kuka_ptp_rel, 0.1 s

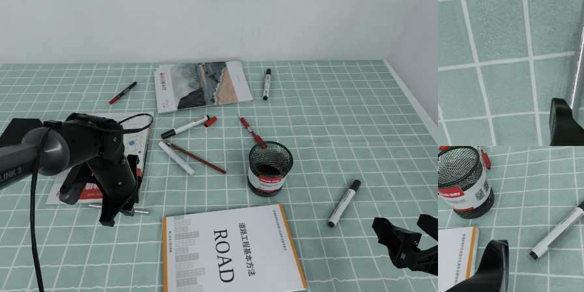R joints 9 19 -11 19 28 -4, 182 -239 152, 82 24 -53, 13 -96 -23, 85. L joints -14 96 -57 2 56 -96, 282 230 38, -2 0 -100, 99 -16 -2, 22. Camera 20 55 559, 62 -2 -78, -3 -100 0

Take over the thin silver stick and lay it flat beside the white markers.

R: GRIP(84.5)
L: PTP_REL {A1 0.04, A2 0.31, A3 0.36, A4 0.02, A5 -0.67, A6 0.02}
L: GRIP(22.0)
